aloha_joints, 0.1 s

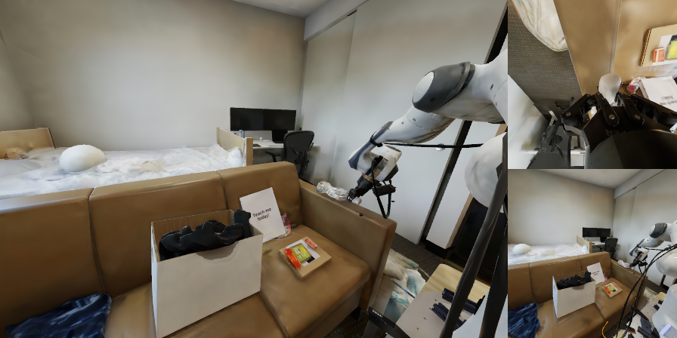R joints -59 56 13 -91 20 161 -62, 523 -536 292, 40 -3 -92, 13 99 2, 30. Camera 85 404 736, 81 -51 -29, -53 -85 1
[-1.022, 0.975, 0.219, -1.585, 0.341, 2.807, -1.077, 0.34]

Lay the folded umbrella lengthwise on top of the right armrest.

[-1.025, 1.038, 0.210, -1.499, 0.342, 2.817, -1.069, 0.00]
